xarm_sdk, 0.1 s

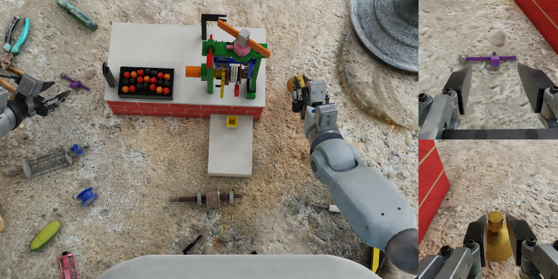R 577 -229 48, 86 11 -50, 13 -99 0, 22. L 544 390 74, 62 -38 -69, -50 -87 4, 49. Camera 104 12 1201, 26 0 -97, -1 -100 0
right.set_servo_cartesian([576.6, -228.7, 48.5, 179.5, -59.8, 7.9])
right.set_gripper_position(180)
left.set_servo_cartesian([544.1, 389.6, 74.5, 176.7, -46.5, -27.5])
left.set_gripper_position(408)

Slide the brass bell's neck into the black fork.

right.set_servo_cartesian([576.6, -228.5, 48.5, 179.5, -59.8, 7.9])
right.set_gripper_position(0)
left.set_servo_cartesian([543.8, 389.6, 74.4, 176.7, -46.5, -27.4])
left.set_gripper_position(416)
